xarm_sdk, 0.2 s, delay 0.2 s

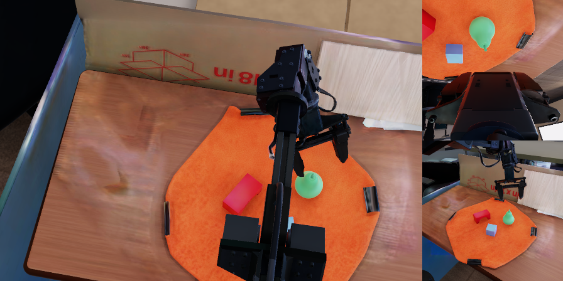R 335 -48 116, -47 -37 -80, 45 -88 15, 50. Camera -12 39 972, 37 7 -92, 18 -98 0
arm.set_servo_cartesian([334.7, -47.6, 115.8, 169.5, 35.4, 20.9])
arm.set_gripper_position(826)

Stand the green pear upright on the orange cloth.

finish()
